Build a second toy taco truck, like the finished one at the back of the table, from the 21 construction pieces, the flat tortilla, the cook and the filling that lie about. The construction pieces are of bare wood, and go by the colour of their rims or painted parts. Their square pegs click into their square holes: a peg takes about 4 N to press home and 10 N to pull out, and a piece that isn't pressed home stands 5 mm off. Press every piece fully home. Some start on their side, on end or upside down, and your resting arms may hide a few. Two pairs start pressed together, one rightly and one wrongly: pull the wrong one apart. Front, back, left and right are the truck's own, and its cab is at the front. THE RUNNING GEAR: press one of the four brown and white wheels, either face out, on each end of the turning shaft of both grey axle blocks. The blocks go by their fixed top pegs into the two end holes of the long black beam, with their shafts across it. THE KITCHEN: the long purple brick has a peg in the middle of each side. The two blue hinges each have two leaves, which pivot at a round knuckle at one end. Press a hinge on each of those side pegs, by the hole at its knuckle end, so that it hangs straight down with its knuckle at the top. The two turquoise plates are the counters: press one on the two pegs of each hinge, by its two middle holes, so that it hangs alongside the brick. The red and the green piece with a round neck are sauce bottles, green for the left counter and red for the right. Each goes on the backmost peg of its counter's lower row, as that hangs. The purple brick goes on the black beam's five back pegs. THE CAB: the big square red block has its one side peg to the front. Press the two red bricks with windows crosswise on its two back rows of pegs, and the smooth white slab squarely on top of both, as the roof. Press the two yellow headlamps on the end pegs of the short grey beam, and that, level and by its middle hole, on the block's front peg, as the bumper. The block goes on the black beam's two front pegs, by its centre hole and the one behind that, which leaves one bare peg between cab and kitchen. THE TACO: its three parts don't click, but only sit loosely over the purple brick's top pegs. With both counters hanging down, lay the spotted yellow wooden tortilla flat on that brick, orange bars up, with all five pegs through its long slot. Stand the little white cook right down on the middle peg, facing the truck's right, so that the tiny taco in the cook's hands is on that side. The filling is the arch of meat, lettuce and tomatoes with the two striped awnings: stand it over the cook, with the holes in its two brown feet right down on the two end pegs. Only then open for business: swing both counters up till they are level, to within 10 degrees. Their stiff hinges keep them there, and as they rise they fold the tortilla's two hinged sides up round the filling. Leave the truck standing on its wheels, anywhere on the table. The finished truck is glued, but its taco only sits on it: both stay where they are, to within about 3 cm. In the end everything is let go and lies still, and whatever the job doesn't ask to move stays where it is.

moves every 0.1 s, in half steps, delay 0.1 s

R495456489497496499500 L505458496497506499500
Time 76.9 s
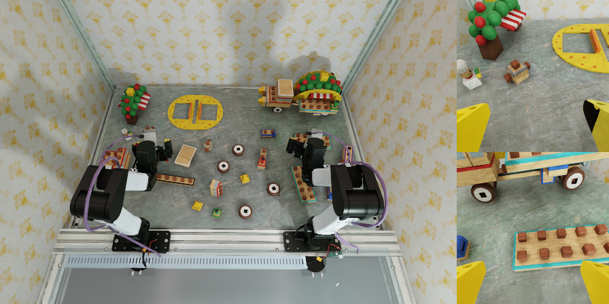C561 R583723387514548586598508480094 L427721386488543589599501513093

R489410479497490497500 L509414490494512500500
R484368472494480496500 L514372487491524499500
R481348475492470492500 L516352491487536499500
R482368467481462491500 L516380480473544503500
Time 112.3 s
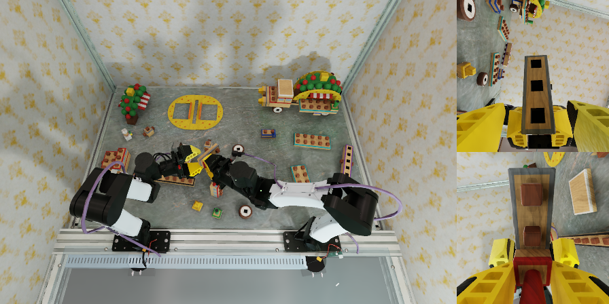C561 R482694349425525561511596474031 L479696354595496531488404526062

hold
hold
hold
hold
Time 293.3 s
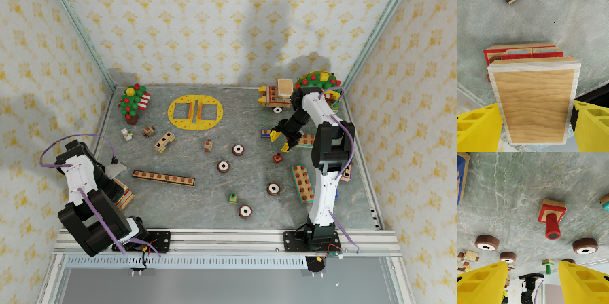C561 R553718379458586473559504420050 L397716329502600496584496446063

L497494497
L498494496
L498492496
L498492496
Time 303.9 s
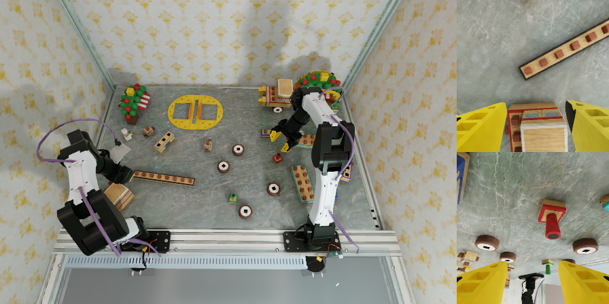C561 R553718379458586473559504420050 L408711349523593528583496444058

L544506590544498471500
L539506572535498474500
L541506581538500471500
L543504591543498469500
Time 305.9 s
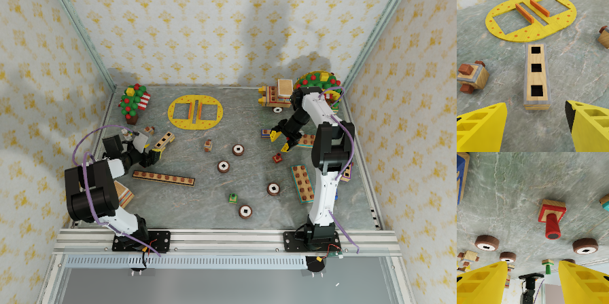C561 R553718379458586473559504420050 L427725381549556568583495444058

L513498525507502497500
L508496523507500497500
L504490520508500499500
L502486521510500498500
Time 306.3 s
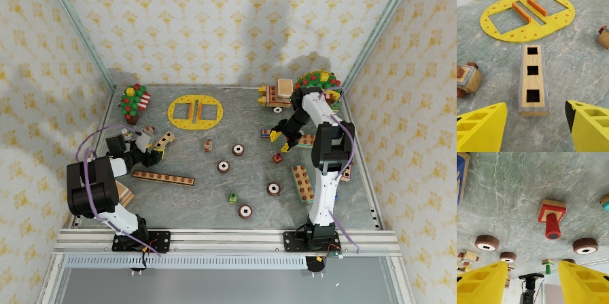C561 R553718379458586473559504420050 L428726382550555567582494444058

L501486519510500498500
L503486518508500499500
L503488516508500499500
L504488514506500500500
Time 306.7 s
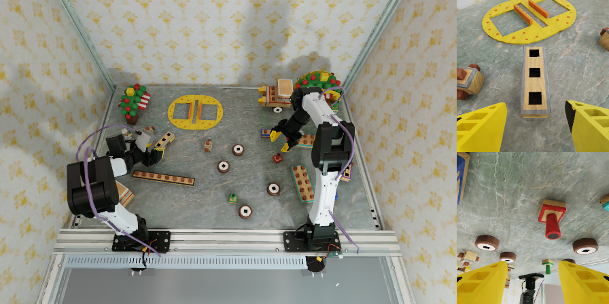C561 R553718379458586473559504420050 L428726383549554568583495444058

L500490511
L499492509
L499494507
L500496504
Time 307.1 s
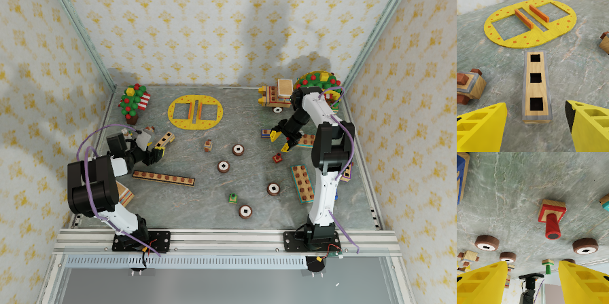C561 R553718379458586473559504420050 L429725384550553569583496444058

hold
hold
hold
L510508513
L519516525500502500500
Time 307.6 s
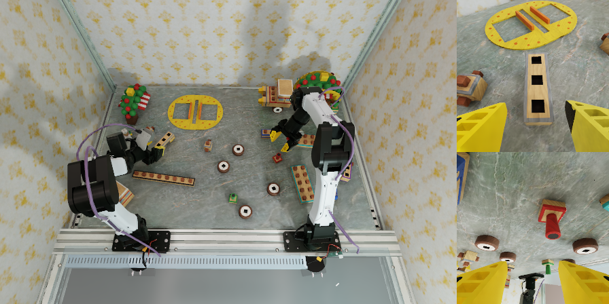C561 R553718379458586473559504420050 L429725385550553569583496444058

L524520531
L518516527
L510508524
L505506522
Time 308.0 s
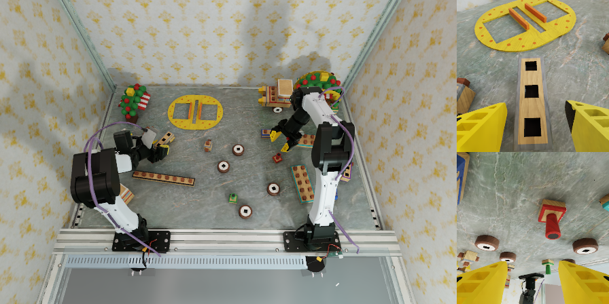C561 R553718379458586473559504420050 L433728389551553567581495442058

L504508520
L503508518
L504508516
L504506516
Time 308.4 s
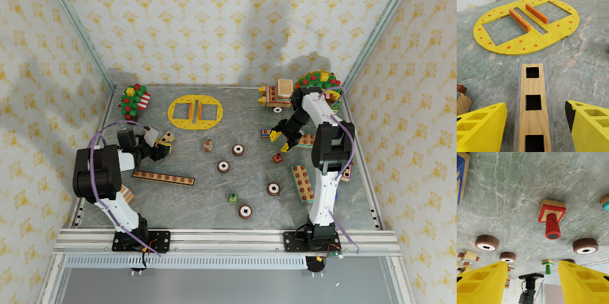C561 R553718379458586473559504420050 L435730391551553568582495442058

L504508516
L502506510
L499504507
L497502503
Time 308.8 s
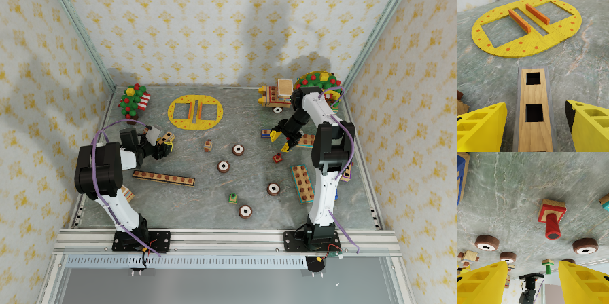C561 R553718379458586473559504420050 L436730393551553568582496442058

L496502502
hold
hold
hold
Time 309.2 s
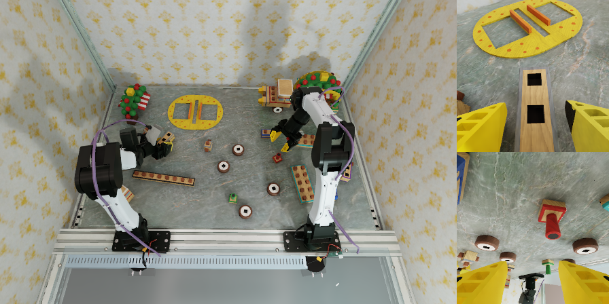C561 R553718379458586473559504420050 L435730394550553569582496443058

hold
L499502498500500500460
L499502498500500500460
L499502498500500500461
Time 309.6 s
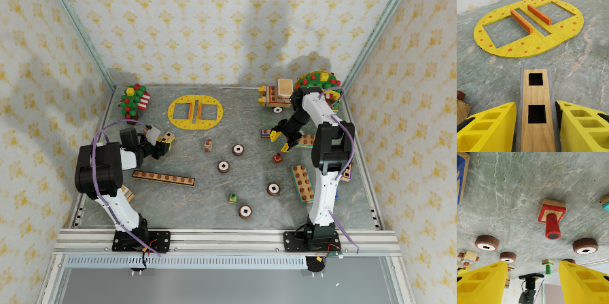C561 R553718379458586473559504420050 L435730394550553569582496443035

L499502498500500500470
L499502498500500500470
L499502498500500500470
hold
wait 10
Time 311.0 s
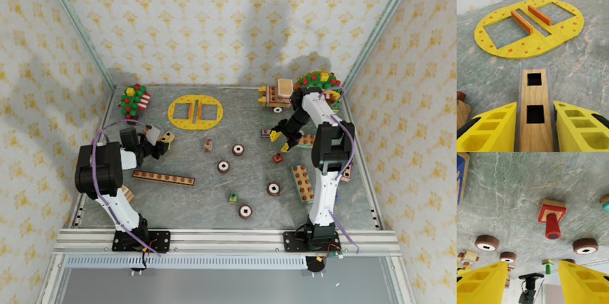C561 R553718379458586473559504420050 L435730394550552569582497443031

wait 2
L501486497
L501470497
L501454497
L499440498
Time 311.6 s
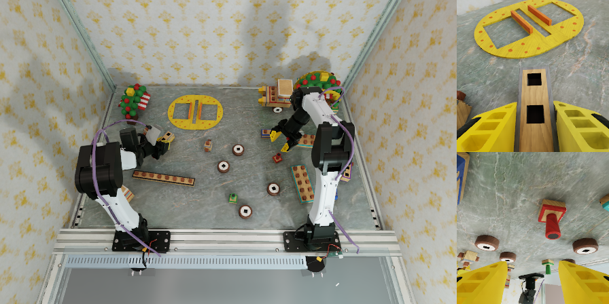C561 R553718379458586473559504420050 L435730393550553569582496443031

L506418493487494501490
L511408489473486503490
L523410473462480503490
L534428451451476503490
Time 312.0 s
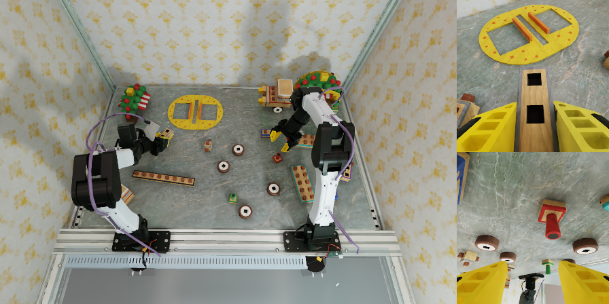C561 R553718379458586473559504420050 L437720393548557567584494446031

L537460428442472503490
L534478416436468503490
L531480413437466505490
L529474414440466506490
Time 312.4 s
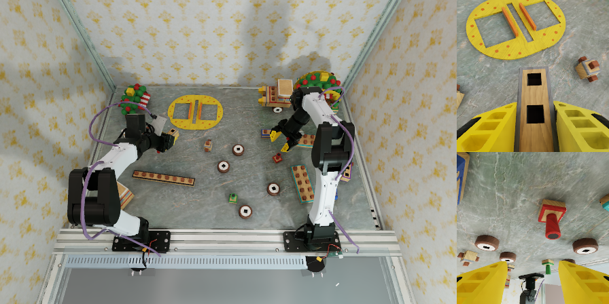C561 R553718379458586473559504420050 L445713385541572556588484456031

L529472414444466506490
L528474412445466508490
L528476408445466508490
L528476408446466510490
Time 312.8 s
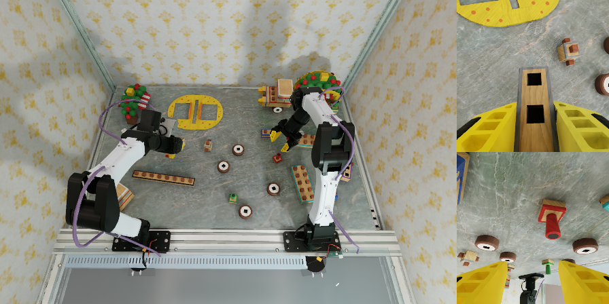C561 R553718379458586473559504420050 L453711375534585539593476472031

L528478408446464510490
L527484406444464511490
L526494407442464512490
L525500405440466512490
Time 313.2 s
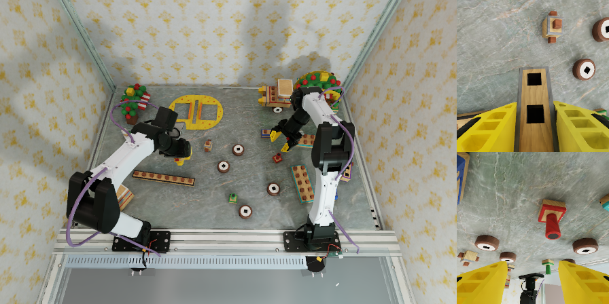C561 R553718379458586473559504420050 L462708364529593522596473489031

L524500403440466512490
L527496404442466512490
L528496401442466512490
L531496400441468510490
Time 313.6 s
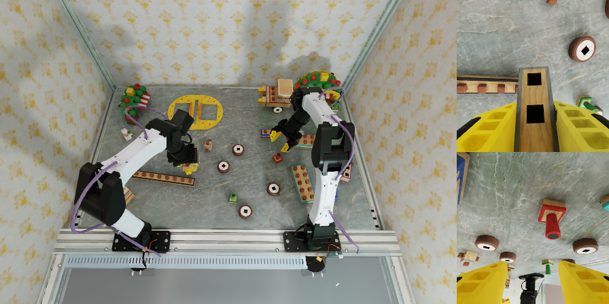C561 R553718379458586473559504420050 L468710354524597503597476508031

L535498398439468509490
L536498400439468509490
L537502402437468509490
L535506403437470509490
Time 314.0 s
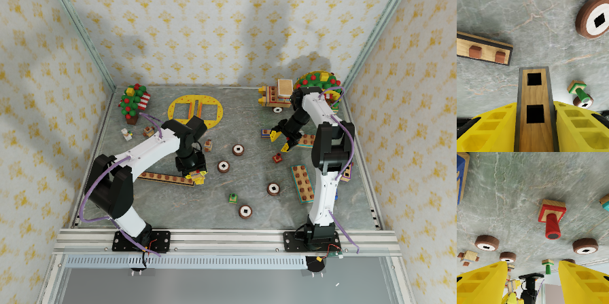C561 R553718379458586473559504420050 L476713343522596482595483525031

L524508418445474508490
L515506433451476508490
L506506441455480506490
L502512443457482507490
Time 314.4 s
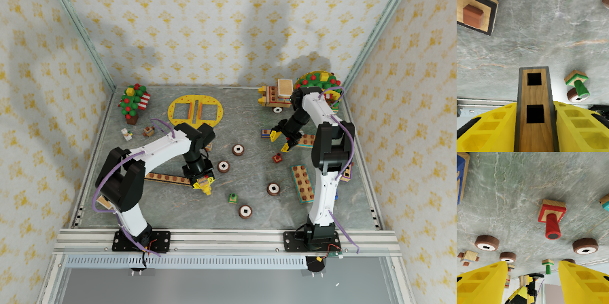C561 R553718379458586473559504420050 L481718336524591466592490538031

L498518449464488507490
L495522457473492507490
L495520467480494504490
L495518472484496504490
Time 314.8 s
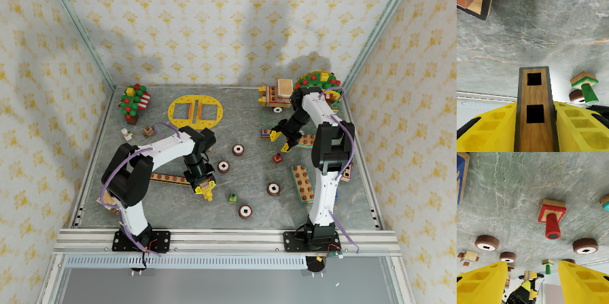C561 R553718379458586473559504420050 L482722333525587458590496544031

L495514474486498504490
L496506476486498504490
L496498476486498504490
L495498474486498504490
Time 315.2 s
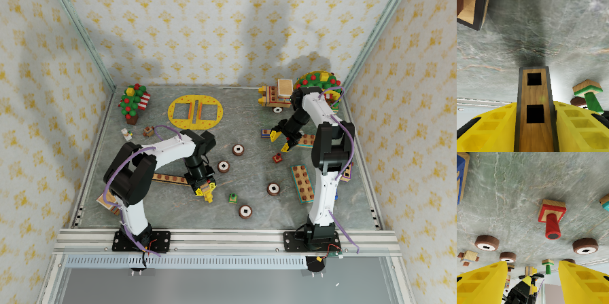C561 R553718379458586473559504420050 L482726333525587458589496545031

L493502473486498504490
L492502471485500506490
L492502471485500506490
L493500473485500506490
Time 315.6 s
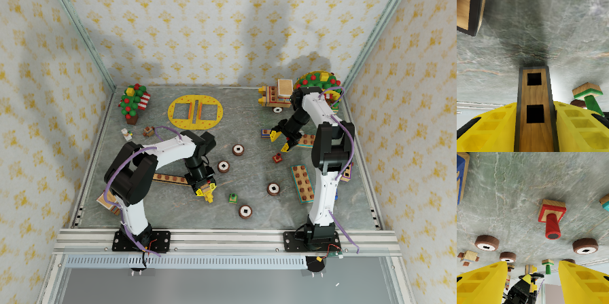C561 R553718379458586473559504420050 L482727333526587458589495545031

L491500473487498505490
L490502472487498505490
L490502472487498505490
L490504472487500505490
L490504472486500504490
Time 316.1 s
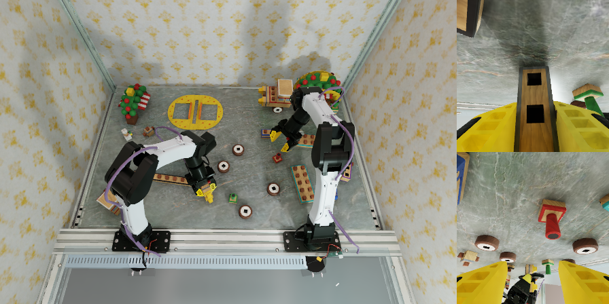C561 R553718379458586473559504420050 L483728333525587458589496545031

L491504473486500504490
L492504471486500504490
L490504472486500504490
L490504472487500505490
L490504472487500505490
L490504472487500505490
L490504472486500504490
L491504473486500504490
L490504472487500505490
L490504472487500505490
L490504472487500505490
L490504472487500505490
L492502477488500503490
L493502483492500501490
L495500489494500500490
L498500494496500500490
L499498498497500499490
L499498498497500499520
L498498496497502499520
L498498494497502499518
L492496486493502503500
L489496483491502504500
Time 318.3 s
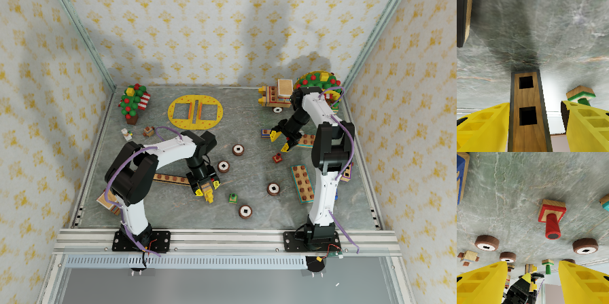C561 R553718379458586473559504419050 L484728335528588461589492545049

L487494479490502507500
L487494479490502507500
L488494481490500507500
L489494483492500506500
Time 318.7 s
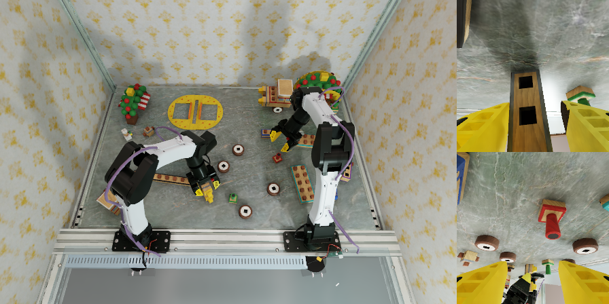C561 R553718379458586473559504419050 L484728335527588460589492545049

L492496486493500503500
L496496491
L498496496
L499498498
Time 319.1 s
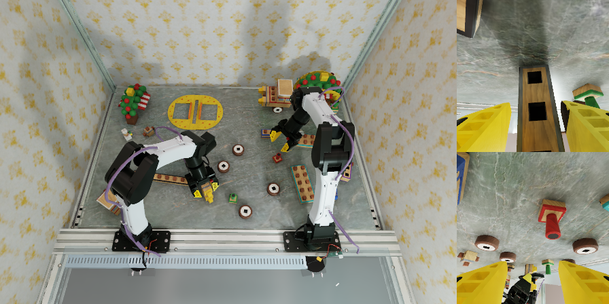C561 R553718379458586473559504419050 L482728333525587457589496545049

hold
hold
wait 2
R491480489512490497508 L497480512
R480458478524480494508 L490460522
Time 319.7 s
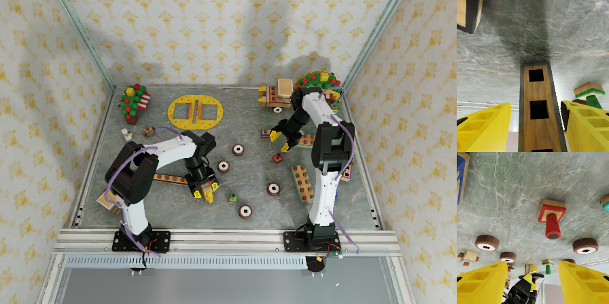C561 R553718379458586473559504420052 L482727332525586457589496545049

R464448461535470491500 L485442532
R451440456547464489500 L483432536
R452452459548466491500 L464430524
R460470471544472490500 L446428512
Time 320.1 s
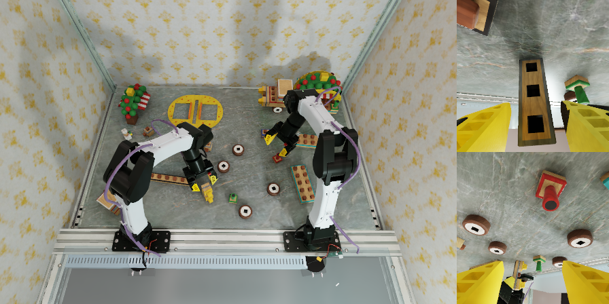C561 R546711370464590477569510429057 L481720337527586457589495546049

R469484483540476492500 L435428506
R470492486539478490500 L422430500505504502500
R465488484540478492500 L412436498509508501500
R463484485543478493500 L404446495510508502500
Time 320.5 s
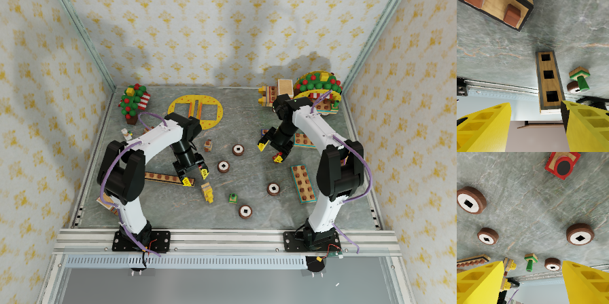C561 R540708363470594486579516441057 L472712339529585455588495548049

R457482479547476493500 L403458491519518499540
R450482475549474492500 L406468488528528495540
R444482471553472491500 L406476483535536491521
R441482473553472493500 L405480486540540492500
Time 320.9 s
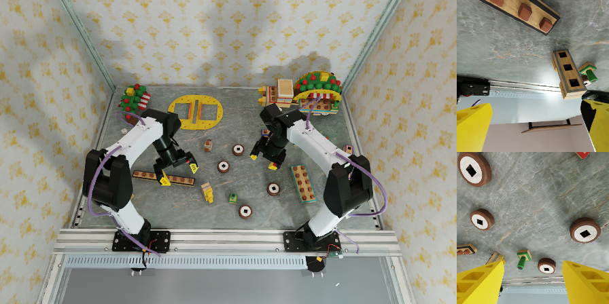C561 R533707354475597496588521458057 L459707339531587461589487543089

R442484475555474492500 L404486489542544495500
R441484479556476494500 L404488489542546497500
R438486481557478496500 L404492489542548502500
R436484482558478497500 L402494489541548504500
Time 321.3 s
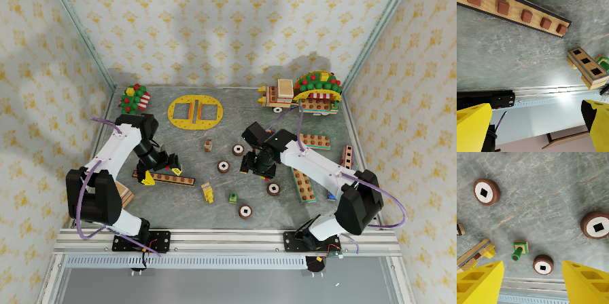C561 R523706343481598510596521481057 L446704338532591473593475526089

R434482482558480499500 L402496489541552509500
R432480483556480500500 L400498490540552511500
R430480484557480502500 L398500489537554515500
R429480482558480504500 L396502490536556519500
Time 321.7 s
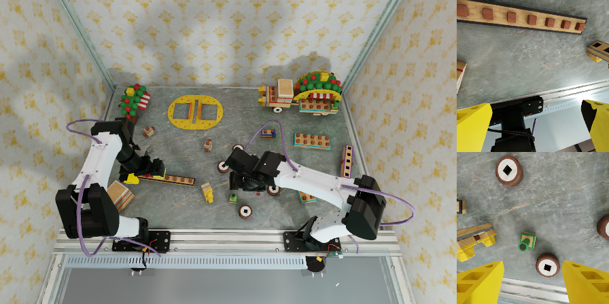C561 R514707333483595526598517504057 L432703336529594484596471504089

R429482482556480504500 L395504492532558524500
R427482481556480504500 L396508494531558526500
R444484500544490507500 L420506501525546522500
R455490511534496508500 L419510504524546525500
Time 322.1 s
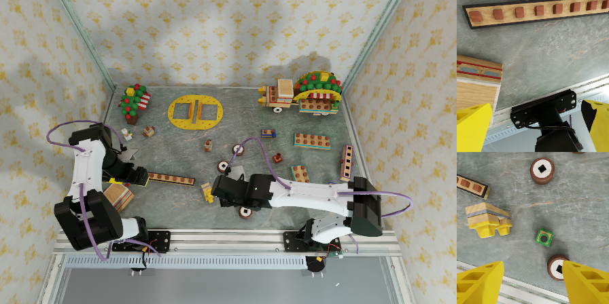C561 R504706324479588542596511525057 L418704333522597489595476480089

R466492517527500508500 L411512505522548527500
R470490517523502508500 L422510507520538526500
R466492508523498508500 L418522506517542530500
R464494502523496508500 L416534507516546532500
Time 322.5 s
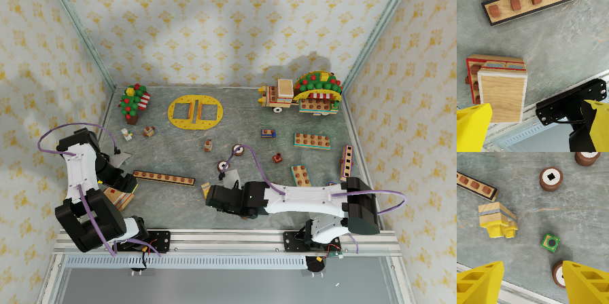C561 R502707324479585548595508529057 L408706331516598492591482462089

R467492505521496509500 L427528507514536529500
R465494504521496509500 L445528514513524525500
R465494504523496508500 L463530520514516522500
R457500501526492504500 L470526517512508519500
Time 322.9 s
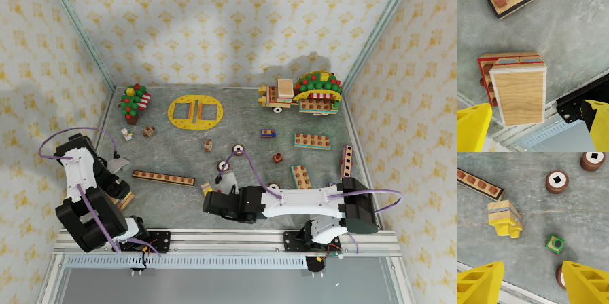C561 R499707322477583552594506532057 L402712330509599492585488449089

R452504501528488504500 L472512516511504517500
R450506504530486505500 L471500519511502517500
R447504503533484506500 L473496518510502518500
R453506513526490506500 L476496515509500516500
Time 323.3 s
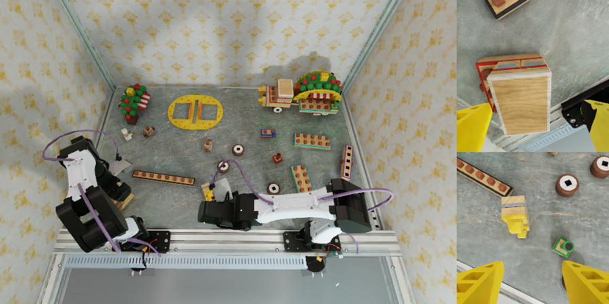C561 R495710320475579556592501539057 L402714330508599493584489446089

R460508523521494509500 L475496513509500516500
R466510534517500510500 L481496510508500514500
R470510537515500511500 L486496508506500508500
R471510540513502510500 L493498503
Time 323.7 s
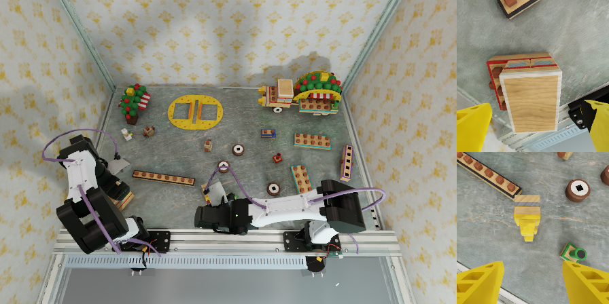C561 R491713320473577558590498544057 L400714332503600496584495446089

R474508541513502510500
R475506534511502511500
R479502526510502509500
R478502525510502509500
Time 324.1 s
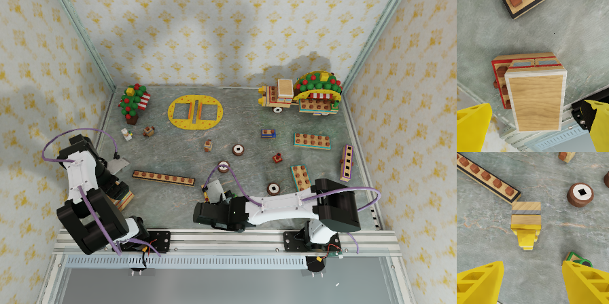C561 R489716323473576560590498544057 L399714332502600497584497446089

R479502526508502509500
R478504529508502509500
R479506528508502509500
R482504523508502509500
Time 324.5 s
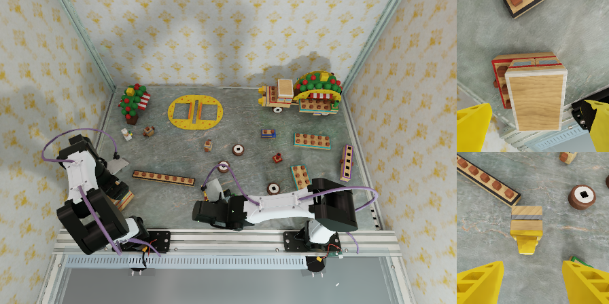C561 R488717325473575560590497544057 L399714332502600497584497446089

R484500518508502508500
R485496515508502508500
R485496515506502508500
R485494517506502508500
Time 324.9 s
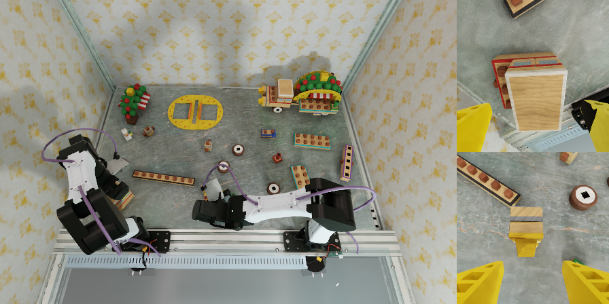C561 R488718325473575560590497544057 L399714332502600497584497446089

R485494515506502508500
R487496514506502508500
R489496509505502507500
R494496507506502504500
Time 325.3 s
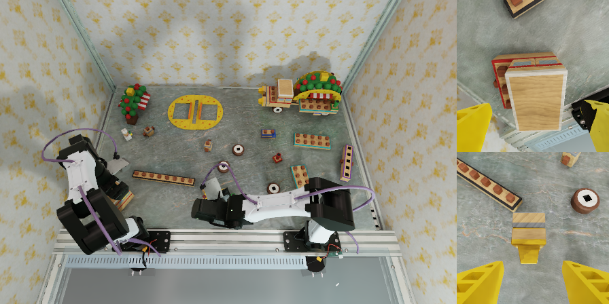C561 R487718326471574561590499544057 L399714332502600497584497446089

R499496507
R502498506
hold
hold
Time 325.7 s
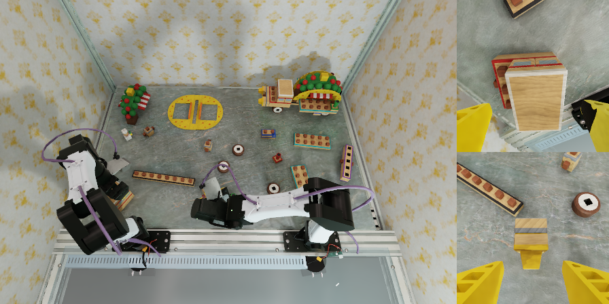C561 R486717327470572563590500543057 L399714332502600497584497446089

hold
hold
hold
R493514509 L499520498
R486524519 L500536496
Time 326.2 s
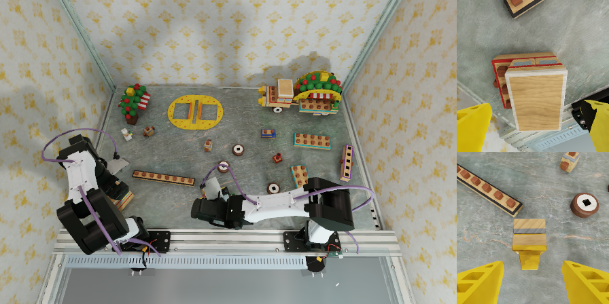C561 R486717328470572563590499543057 L399714332502600497584497446089

R482530525 L497546499
R481524521 L492538508504498505500
R480516515 L489532515507498506500
R481512510496496506500 L488528518507498506500
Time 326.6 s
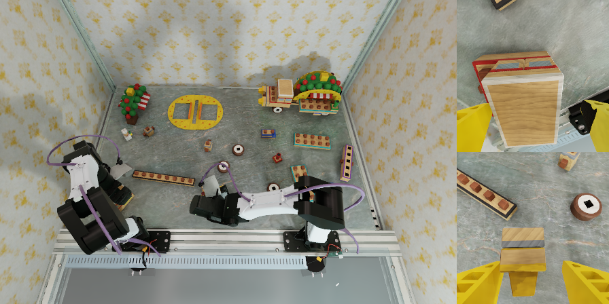C561 R485722332473572564591497542057 L400720330504600495584494446089

R482514508495496504500 L490526517506498504500
R483516505495496504500 L489524515506498504500
R483516501494496502500 L491522515
R483514501494494502500 L493520514
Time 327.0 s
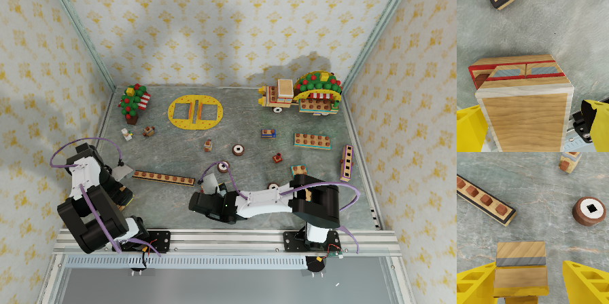C561 R484724334473571565591497541057 L400723330503600496584495446089

R484514503495496504500 L493520514
R483510501493496505500 L492516512
R486506497493496505500 L492512512
R486504493493494503500 L492508512
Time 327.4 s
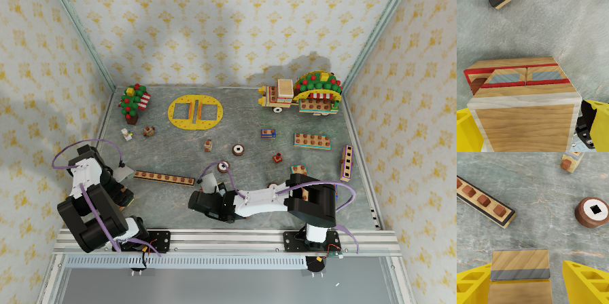C561 R483725336473571565591497541057 L400726330503600496584496446089

R488502492495494504500 L494506511
R488502492495496504500 L495506509
R489502494495496504500 L495506509
R492502492494496502500 L497504508
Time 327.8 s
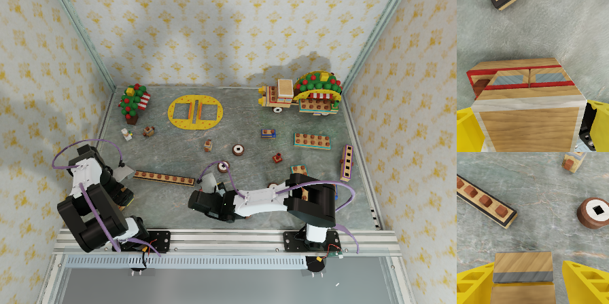C561 R483725336472571564591498542057 L399726331502600497584496446089

R493502494 L496502506
R497502497 L499500503
L499500503
hold
